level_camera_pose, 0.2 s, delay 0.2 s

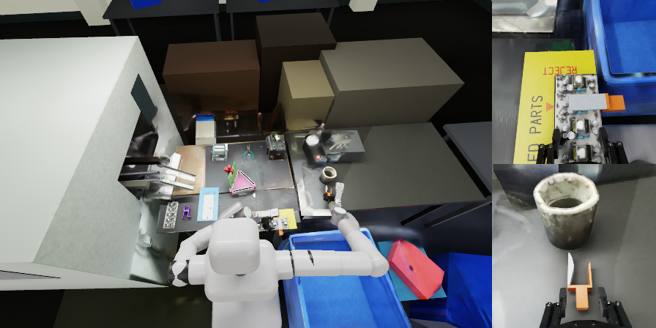R 514 1290 572, 17 62 77, 98 -1 -22, 41. L 131 1300 396, 67 74 4, 7 0 -100, 52. Camera 1330, -1 85 53, 100 2 0
R628823393517562577598499478041 L533825349567574504507500400052

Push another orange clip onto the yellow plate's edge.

R629826393517562577597500478042 L533825349567574504506500400011
